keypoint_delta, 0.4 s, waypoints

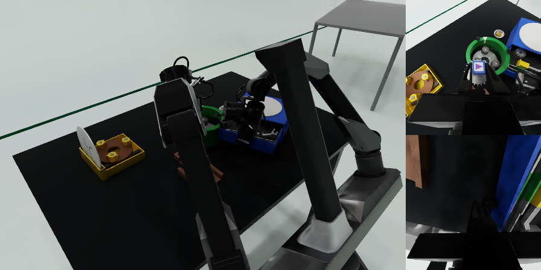R 141 645 795, -14 99 7, 44 -1 90, 0. L -56 486 848, 1 55 84, 100 2 -3, 24. Camera 694, 0 59 81, 100 0 0

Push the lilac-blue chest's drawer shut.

R519497539498501501498500501 L559489549435497503484498494
